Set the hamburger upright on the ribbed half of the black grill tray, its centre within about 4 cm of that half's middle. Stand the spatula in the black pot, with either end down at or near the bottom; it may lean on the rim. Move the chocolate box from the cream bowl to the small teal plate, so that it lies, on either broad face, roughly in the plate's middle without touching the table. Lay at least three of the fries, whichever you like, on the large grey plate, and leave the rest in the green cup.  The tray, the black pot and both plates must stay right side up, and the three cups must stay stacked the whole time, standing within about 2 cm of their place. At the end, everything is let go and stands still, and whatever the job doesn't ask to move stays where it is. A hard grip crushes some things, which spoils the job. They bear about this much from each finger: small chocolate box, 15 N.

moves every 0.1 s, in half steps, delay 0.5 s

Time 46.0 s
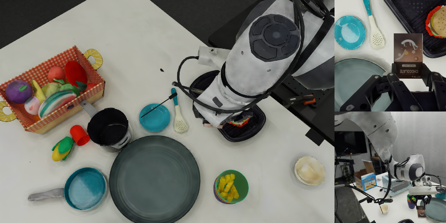C564 R526661321492599511600508498044e600524378

R403550528517460498500
R420546522515468500500
R429542518512474501500
R440538515510478503500
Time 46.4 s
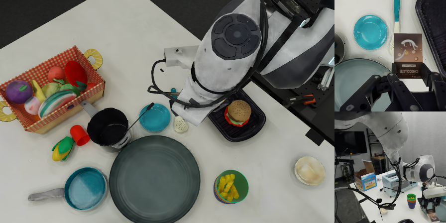C564 R513663327491598515597505522044e592528377

R445534512510482503500
R449530511507484504500
R454526508507486504500
R459522507505488503500
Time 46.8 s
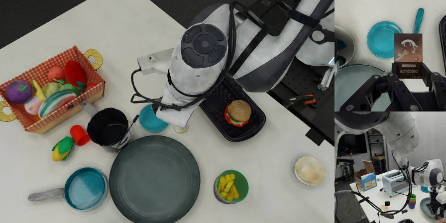C564 R504669331491598519592501539044e585532375

R459522507505490505500
R461522508505490505500
R460524510505490505500
R463522507505490505500
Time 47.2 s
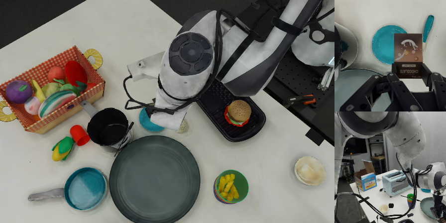C564 R500672332490597521589499545044e581535373

R465518505503492505500
R468514502503494505500
R470512502502496507500
R473510501502496507500
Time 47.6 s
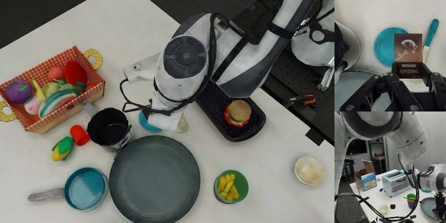C564 R498674333490597522587498549044e579536373

R475510501502498507500
R479510501
R485508500
R492506498
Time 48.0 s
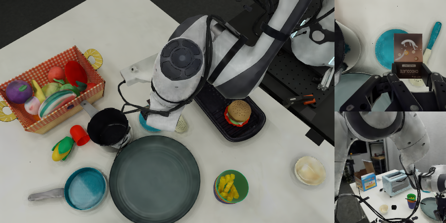C564 R497675333490597522586497550044e578537372

hold
hold
R502496499
R502496499
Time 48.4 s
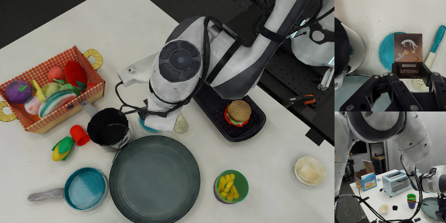C564 R494676334488597523586499552044e577538372

R504498499
R504498501
R504498501
R504498501
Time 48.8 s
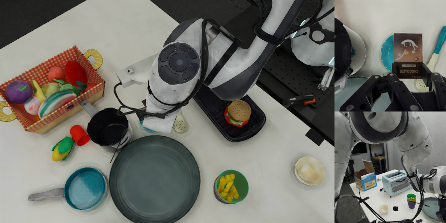C564 R493677334487597523586499551044e576539372

R503498503
R503498503
R503498503
R503498503
R501510502
R500522500
R498538499
R497552497
R495556497
R493550496
R491542495
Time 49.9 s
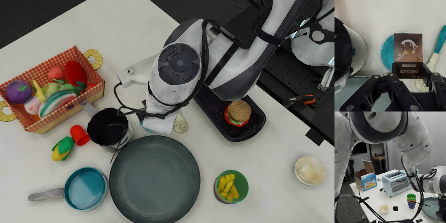C564 R493677334487596523586500551044e576539371

R488534492
R486530492
R486526492
R488528492
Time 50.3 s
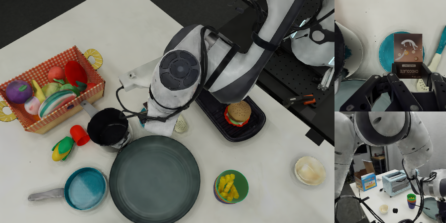C564 R494683334487597523586499551044e574541370

R488528492
R488526492
R488520492
R488516492
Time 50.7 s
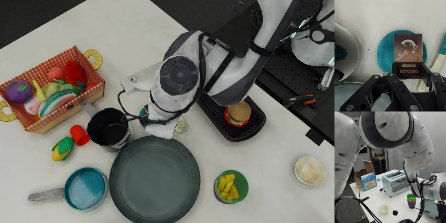C564 R494686334488597523586499551044e572543369

R489512493
R489510493
R491508495
R493508496
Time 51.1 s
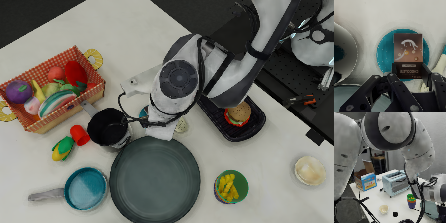C564 R494689334488597523586499551044e571544368

R496504499
hold
hold
hold
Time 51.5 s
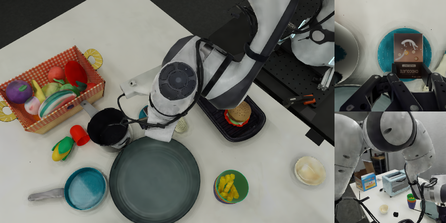C564 R493690333487597523586499551044e571545368

hold
R502498501500500500528
R502498501500500500528
R502498501500500500525
